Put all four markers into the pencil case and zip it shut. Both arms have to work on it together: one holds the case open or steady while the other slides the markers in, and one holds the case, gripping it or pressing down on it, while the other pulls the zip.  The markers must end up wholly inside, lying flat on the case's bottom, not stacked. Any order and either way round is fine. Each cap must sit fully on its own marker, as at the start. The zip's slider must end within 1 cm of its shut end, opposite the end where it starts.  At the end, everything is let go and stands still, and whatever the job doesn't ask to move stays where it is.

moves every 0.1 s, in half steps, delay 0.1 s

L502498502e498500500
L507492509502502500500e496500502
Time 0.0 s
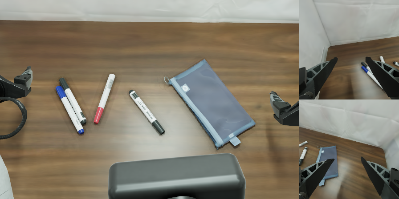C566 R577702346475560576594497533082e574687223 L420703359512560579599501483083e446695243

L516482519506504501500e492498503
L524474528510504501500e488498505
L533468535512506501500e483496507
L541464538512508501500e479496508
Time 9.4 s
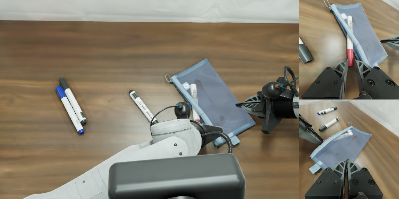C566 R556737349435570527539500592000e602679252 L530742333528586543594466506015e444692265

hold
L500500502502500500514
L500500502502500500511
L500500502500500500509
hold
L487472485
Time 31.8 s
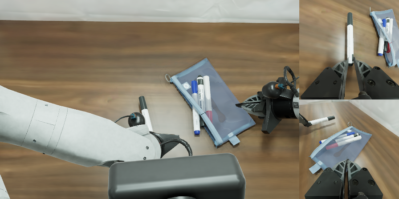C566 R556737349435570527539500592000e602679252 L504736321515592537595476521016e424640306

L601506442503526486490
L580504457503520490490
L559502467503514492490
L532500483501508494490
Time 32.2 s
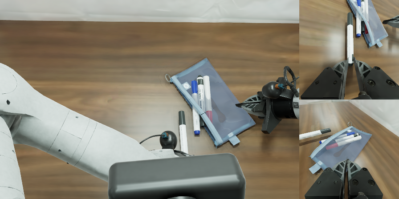C566 R556737349435570527539500592000e602679252 L523737311529589536594467504016e435646310

L511502493
hold
hold
hold
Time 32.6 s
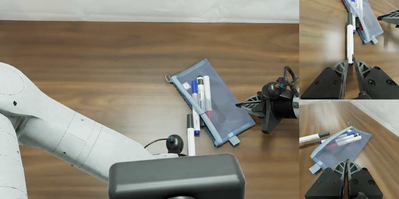C566 R556737349435570527539500592000e602679252 L526737309532588535594465502016e437647310

hold
L497510508498498502490
L497520516494498501490
L497518530494500499490
L495514540
L496506546
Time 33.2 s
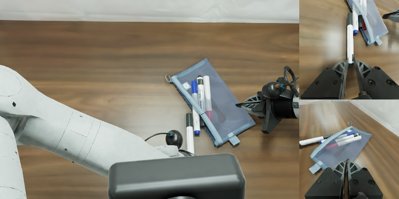C566 R556737349435570527539500592000e602679252 L525741313531590531594466503016e436648309

L498500546
L498498550
L500498552
L508498551
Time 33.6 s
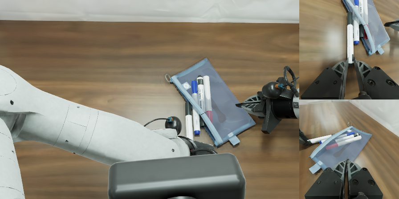C566 R556737349435570527539500592000e602679252 L525742321532590531594466503016e435647309

L514498549
L518498546
L518498544
L515498533
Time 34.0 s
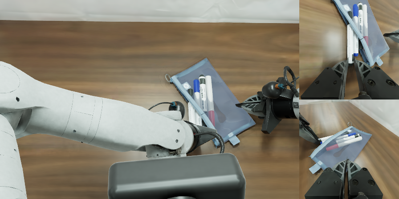C566 R556737349435570527539500592000e602679252 L528742330531590531594466503016e437646310

L512498525504498500490
L509498513
L505498506
hold
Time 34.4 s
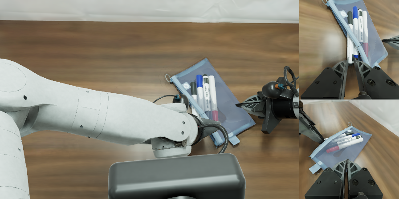C566 R556737349435570527539500592000e602679252 L530742334531589533594466504016e439646311

hold
hold
hold
hold
hold
